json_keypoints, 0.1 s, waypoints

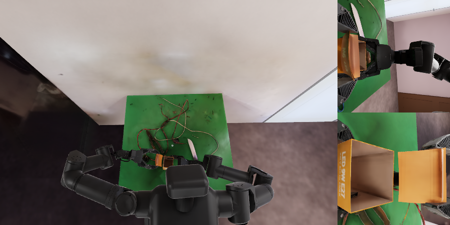R 219 73 64, 7 81 -58, 100 -8 0, 74. L 225 129 175, -10 -96 -28, -99 11 -3, 76. Camera 49 49 1361, 39 2 -92, 1 -100 -1
{"right": {"points": [211.1, -24.7, 133.4, 172.1, 76.4, 63.7, 265.8, 68.6, 63.3]}, "left": {"points": [237.3, 243.4, 208.1, 177.7, 134.1, 173.5, 273.1, 123.2, 176.6]}}

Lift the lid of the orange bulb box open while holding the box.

{"right": {"points": [211.2, -25.1, 132.8, 174.1, 76.2, 63.7, 263.7, 68.8, 63.3]}, "left": {"points": [237.2, 245.1, 207.0, 178.6, 135.9, 171.8, 272.1, 125.4, 174.3]}}
